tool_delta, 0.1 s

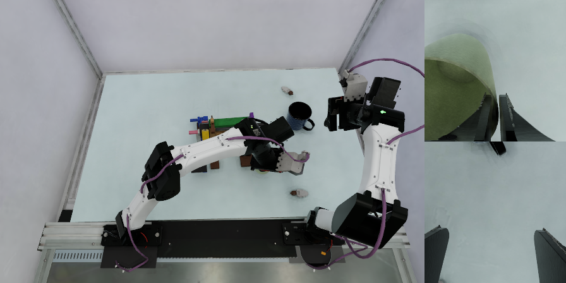R 381 732 496, -12 71 69, 98 0 17, 62. L 151 837 376, 41 91 -4, -32 10 -94, 4. Camera 961, -2 87 50, 100 3 0

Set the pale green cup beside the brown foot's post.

R500500500500500500501 L468504465499502494496
